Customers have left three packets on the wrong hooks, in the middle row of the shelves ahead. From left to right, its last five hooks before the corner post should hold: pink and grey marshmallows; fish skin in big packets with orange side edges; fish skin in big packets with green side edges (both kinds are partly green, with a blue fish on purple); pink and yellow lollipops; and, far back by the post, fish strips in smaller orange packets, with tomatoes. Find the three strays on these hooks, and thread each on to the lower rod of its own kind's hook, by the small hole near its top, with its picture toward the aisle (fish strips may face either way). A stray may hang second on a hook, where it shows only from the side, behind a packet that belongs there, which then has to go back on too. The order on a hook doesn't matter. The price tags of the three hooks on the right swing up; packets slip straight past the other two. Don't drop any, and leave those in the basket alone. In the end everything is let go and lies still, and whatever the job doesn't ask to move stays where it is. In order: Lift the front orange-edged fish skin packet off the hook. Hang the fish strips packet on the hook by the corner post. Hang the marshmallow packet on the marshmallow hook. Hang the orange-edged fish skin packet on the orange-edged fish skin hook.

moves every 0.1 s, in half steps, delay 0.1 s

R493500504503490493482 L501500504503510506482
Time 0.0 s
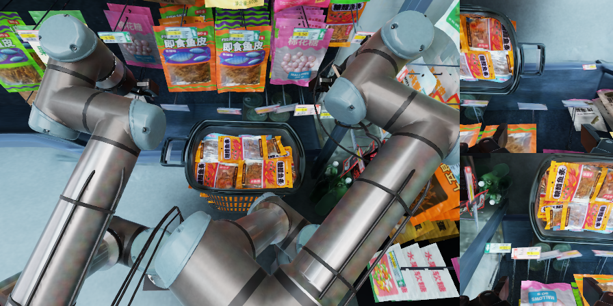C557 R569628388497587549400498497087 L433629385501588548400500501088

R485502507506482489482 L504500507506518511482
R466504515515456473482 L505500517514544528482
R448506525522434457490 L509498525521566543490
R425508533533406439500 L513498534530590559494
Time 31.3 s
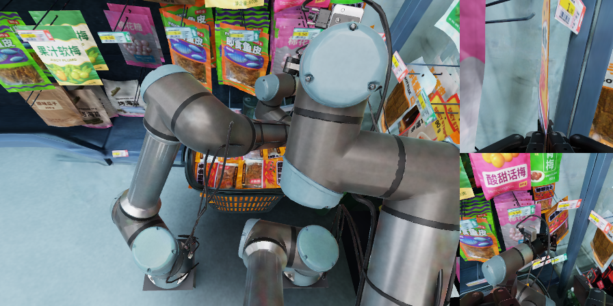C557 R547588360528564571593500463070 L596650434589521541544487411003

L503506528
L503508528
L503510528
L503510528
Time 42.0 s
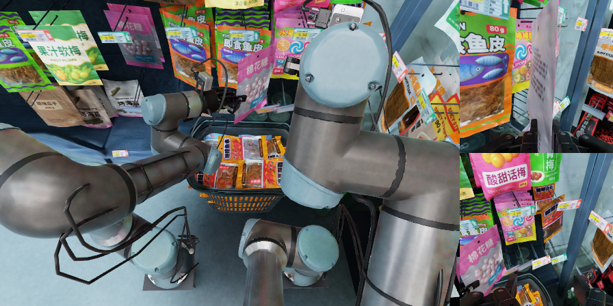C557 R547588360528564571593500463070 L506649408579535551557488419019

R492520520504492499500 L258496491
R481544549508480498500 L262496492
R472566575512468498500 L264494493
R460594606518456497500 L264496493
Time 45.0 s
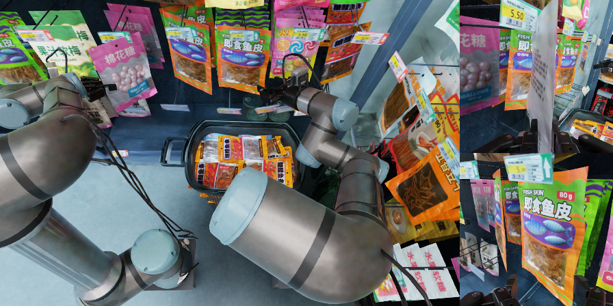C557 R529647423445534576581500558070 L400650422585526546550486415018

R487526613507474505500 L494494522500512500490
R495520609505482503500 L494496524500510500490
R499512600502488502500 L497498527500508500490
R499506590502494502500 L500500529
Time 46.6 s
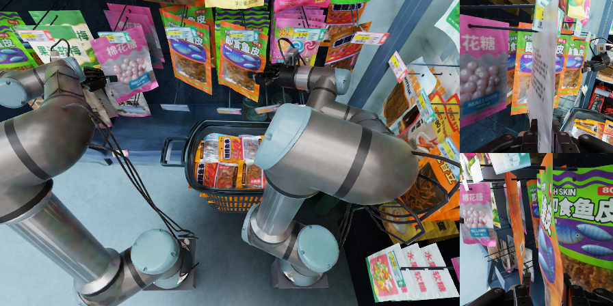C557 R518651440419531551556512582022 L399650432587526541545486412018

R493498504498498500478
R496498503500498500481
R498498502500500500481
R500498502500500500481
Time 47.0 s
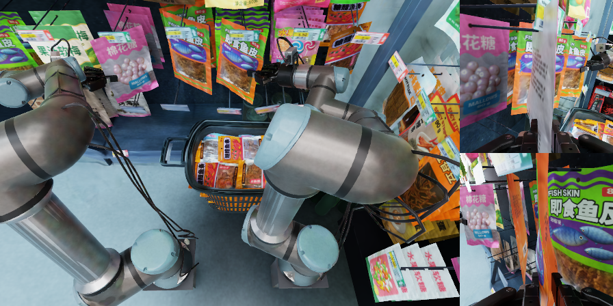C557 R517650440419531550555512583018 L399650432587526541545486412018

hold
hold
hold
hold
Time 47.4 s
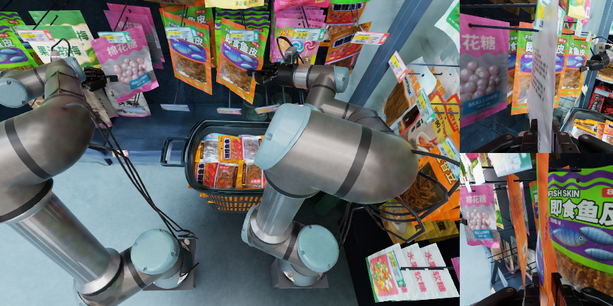C557 R517650440419531550555512583018 L399650432588526541545486412018

hold
R500500490 L501502514
R500498482 L500502529
R501498465 L499502537500500500522
R503498453 L499502539500500500522
R502498449 L500502533500500500522
R502496447 L499502527500500500522
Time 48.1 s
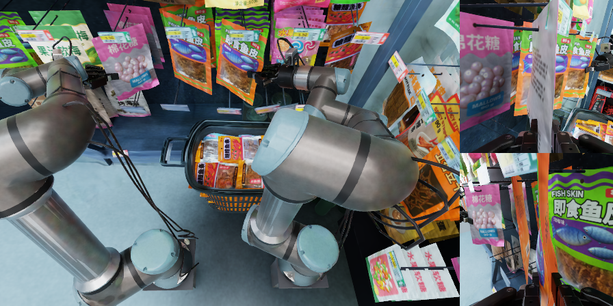C557 R517650437419531550555512583018 L399650436588526541545486412021

R501496451 L497502525500496500516
R502494457 L494500524502492502500
R501494461 L487500535503480506500
R501492463 L482502544506470509500
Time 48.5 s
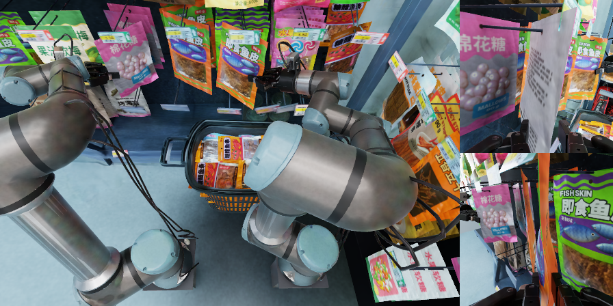C557 R517649431419531550555512582018 L398651440586526543547487413040

R501490465 L478500553506464511500
R501488465 L475496558507458513500
R501490465 L471496559509456515500
R502492467 L465500560509454515500
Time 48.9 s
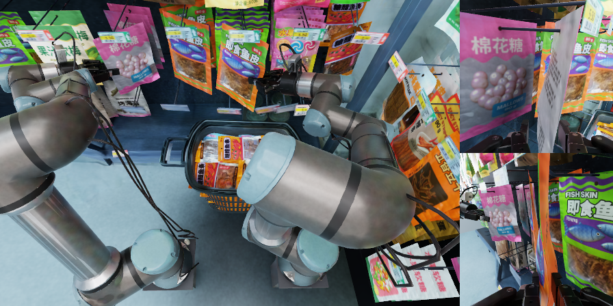C557 R517648427419531550555512583018 L396651445580529553557490419040

R499498455 L453500540509458515500
R501504441 L443498519507462513500
R496520419497504496490 L437496472506472511500
R494536399495506495490 L434496432504478507500
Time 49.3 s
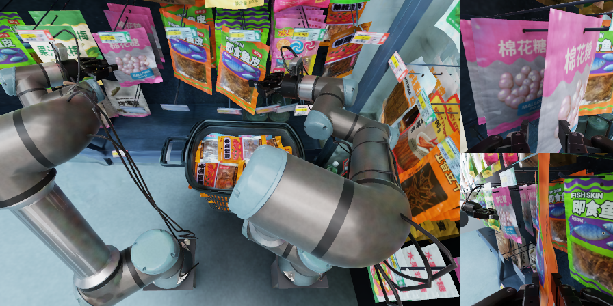C557 R517647421419531550555512582018 L390651450566532568572497431040

R475540395495506493490 L441492387503486506500
R459540396494506491490 L449488357503490504500
R424524413495502493490 L457484331500492502520
R396506429495498493490 L461480314500492502520
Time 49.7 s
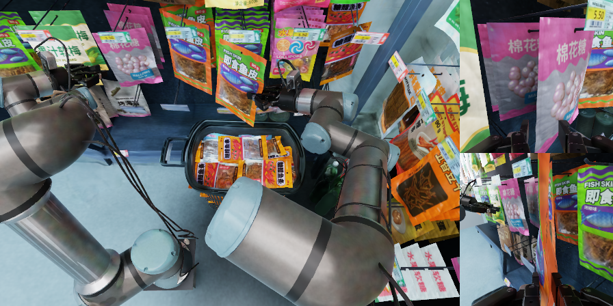C557 R515651410421534551557512581018 L383650439562533572576499435040

R364490449497496494490 L469480333500490500520
R340478464 L476482356500490500520
R328472485498496500490 L485488401500492500509
R321470501 L490492439
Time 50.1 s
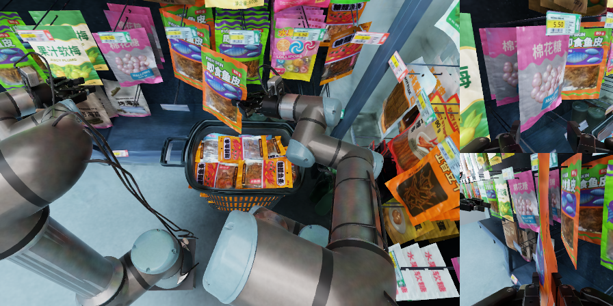C557 R500651404421537549557512582018 L379648419559533574578500438060

R336476534502492508490 L495496466
R352480566504486511490 L497496482
R379488589505482513490 L498498492
R400498605505480515490 L499498496
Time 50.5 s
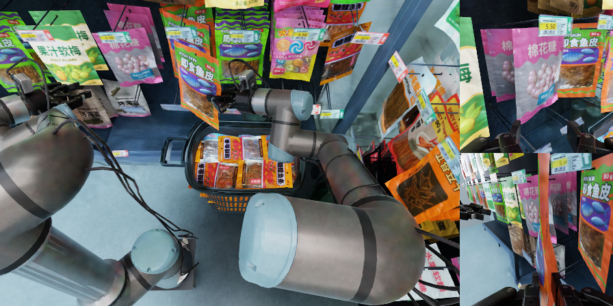C557 R478647408418535546553513584018 L378647414558533575579500439060

R427502594504482511490
R444504578504484509490
R465504552504488507490
R480504531501492504490
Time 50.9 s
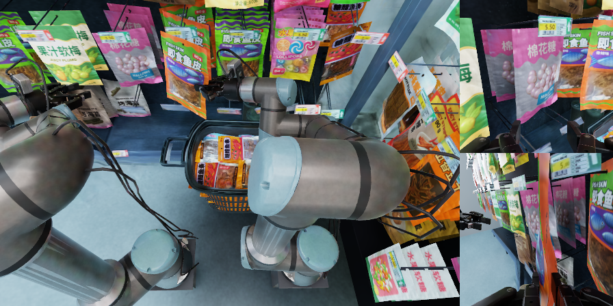C557 R470647420414530541546514588018 L378647413558533575579500439060

R489502516
R493502507
R496502503
hold
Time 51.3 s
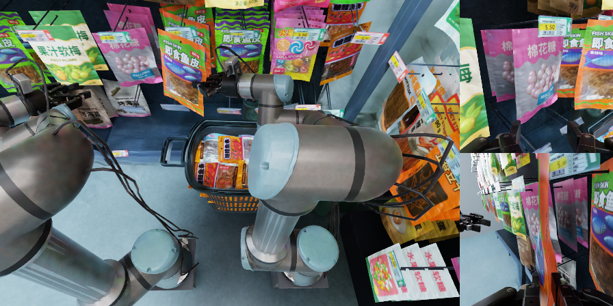C557 R469647422413529539544514588018 L378647413558533575579500439060

hold
hold
hold
hold
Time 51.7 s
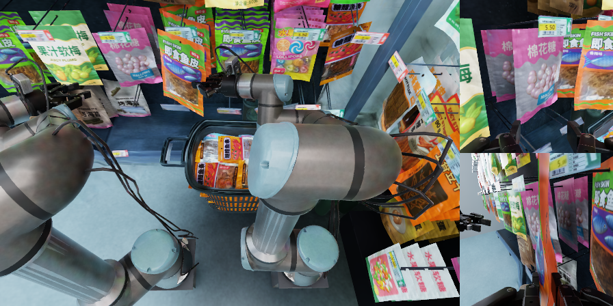C557 R468648422413529539544514589018 L378647413558533575579500439060

hold
hold
hold
hold
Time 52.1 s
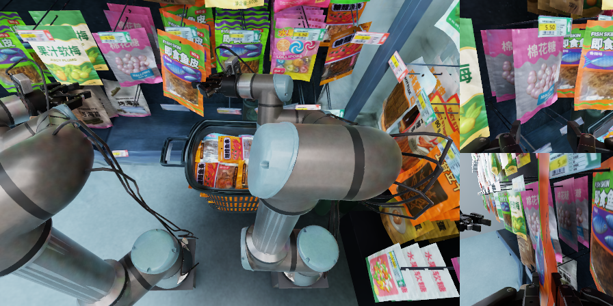C557 R468648422413529539544514589018 L378647413558533575579500439060

hold
hold
hold
hold
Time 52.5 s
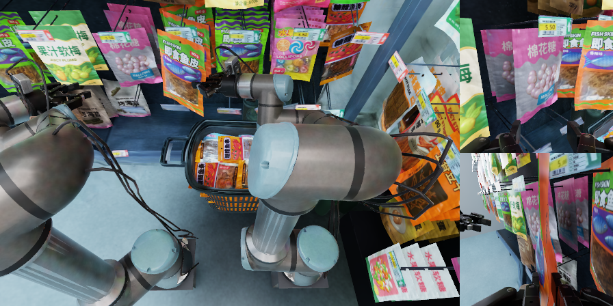C557 R468648422413529539544514589018 L378647413558533575579500439060

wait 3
R503498516
R504498530500496500490
R505498544
R507498554500492500490
R504500550
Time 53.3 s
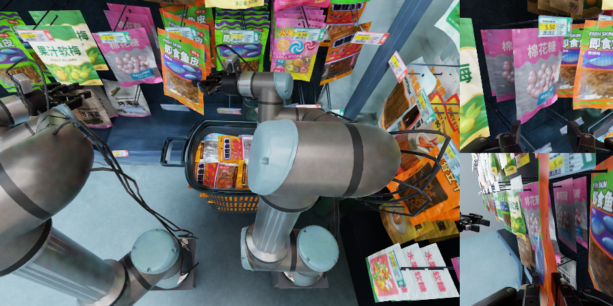C557 R469647425412529538543514589018 L378647413558533575579500439060

R503500546
R501500538
R501500535
R502504532
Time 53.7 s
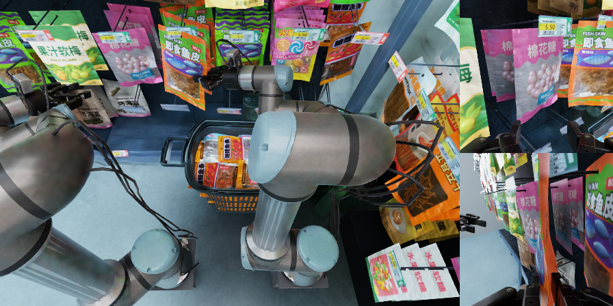C557 R469647430411529536541514590018 L378647413558533575579500439060

R502506530
R502508530
R500508531
R500506522
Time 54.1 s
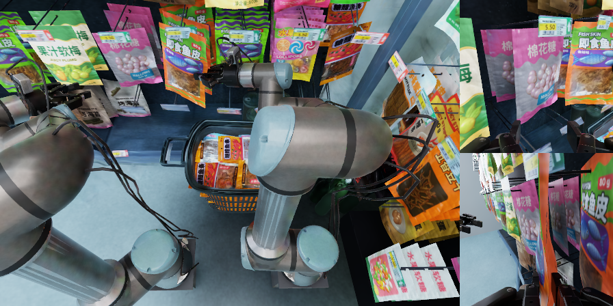C557 R469648433411529536541514590018 L378647413558533575579500439060

R499504516
R500502510
R499502506
hold
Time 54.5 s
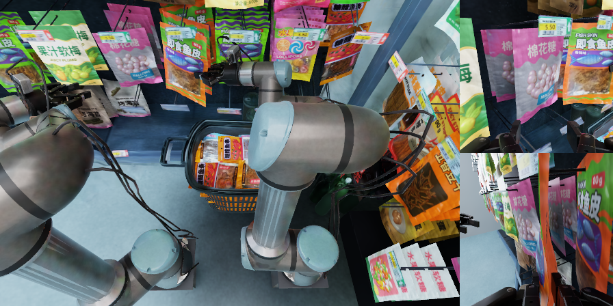C557 R469649435411529536541514590018 L378647413558533575579500439060

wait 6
R500500512
R499500525
R500500533500500500522
R499502537500502500522
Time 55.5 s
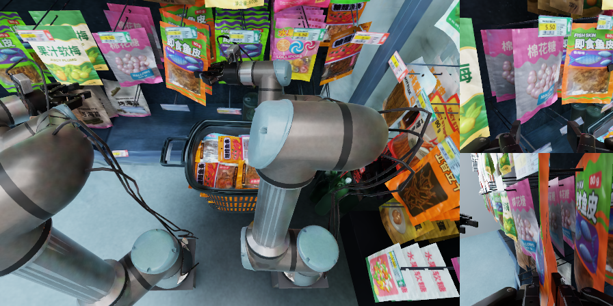C557 R469649437411529536541514590018 L378647413558533575579500439060

R500502531500502500522
R501502526500502500522
R507502525502508500513
R513502526504516499500
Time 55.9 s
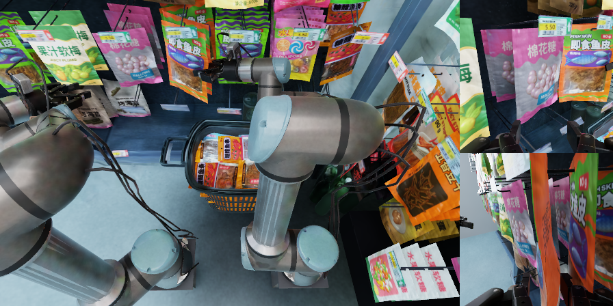C557 R469649441411529537542514590040 L378647413558533575579500439060

R525502536508530498500
R536500546511542496500
R547502552515554495500
R556502556517560495500
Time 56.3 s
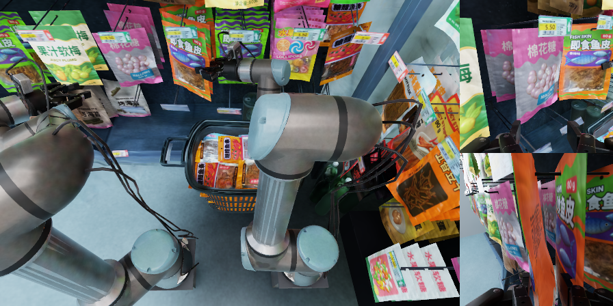C557 R471649445416529546551511586040 L378647413558533575579500439060

R565500540515554493500
R572500523513548493500
R574498481509536492500
R574494443504526491500
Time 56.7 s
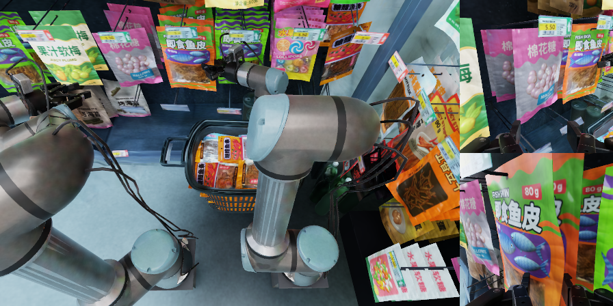C557 R479649450431527567570503571040 L378647413558533575579500439060

R567492397500518490500
R560492360496512491500
R551490335494510491520
R544488322495510493520
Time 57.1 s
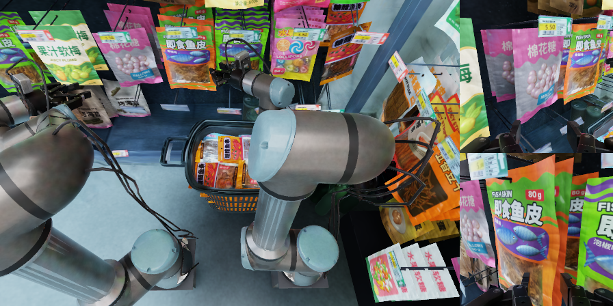C557 R487647437437530572575500566040 L378647413558533575579500439060

R537488338495510495520
R531490357497510496519
R523494400498508498500
R516498436498506498500
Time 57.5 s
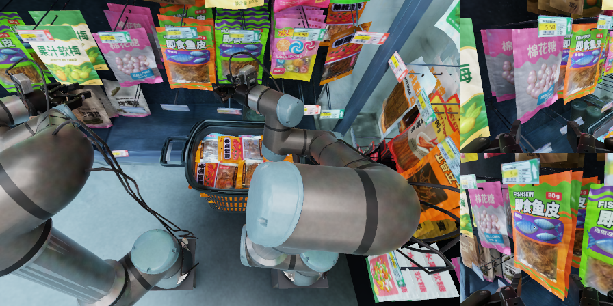C557 R491646420440532573577500564060 L378647413558533575579500439060

R510500466
R507502482
R505502493
R504502497
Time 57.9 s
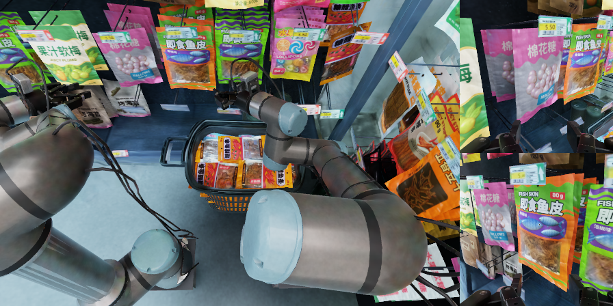C557 R492645414441532574578500562060 L378647413558533575579500439060

R504502499
hold
hold
hold
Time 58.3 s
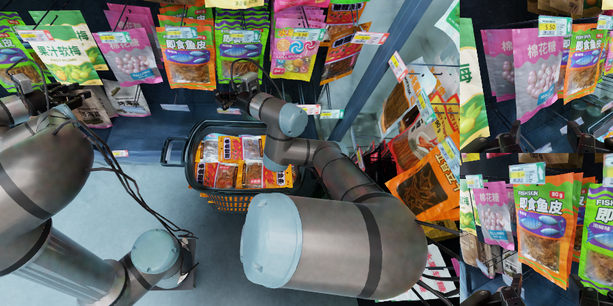C557 R492645414442533574579500562060 L378647413558533575579500439060

hold
hold
hold
hold
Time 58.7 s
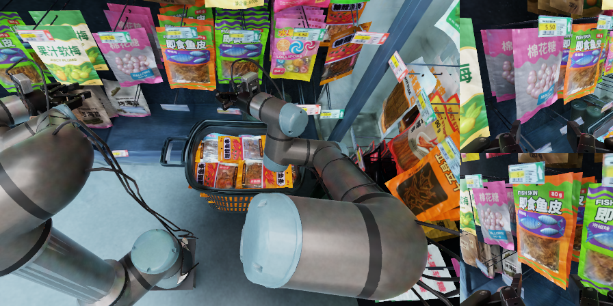C557 R492646414442533574579500562060 L378647413558533575579500439060

hold
hold
hold
hold
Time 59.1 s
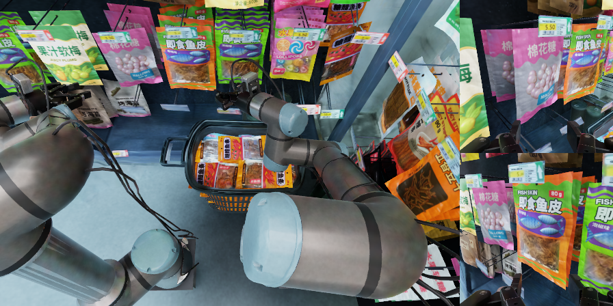C557 R492646414442533574579500562060 L378647413558533575579500439060

hold
hold
hold
hold
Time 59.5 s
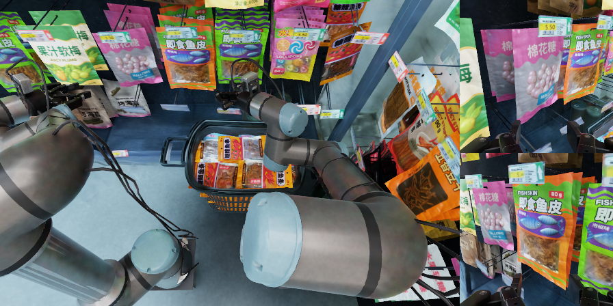C557 R492645414442533574579500562060 L378647413558533575579500439060

done
